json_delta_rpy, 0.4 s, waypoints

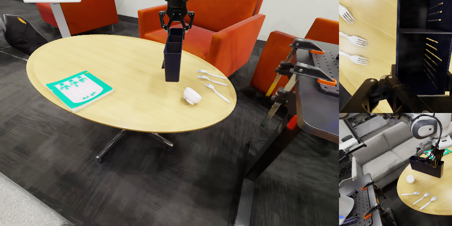R 651 -56 187, -6 5 -100, 92 39 -4, 60. Camera 358 622 453, 29 -65 -70, -90 -44 3

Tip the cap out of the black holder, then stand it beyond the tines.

{"arm": {"position": {"x": -16.3, "y": -62.6, "z": -44.8}, "rotation": {"roll": 0.5, "pitch": -2.2, "yaw": -21.9}, "grip": 0.23}}
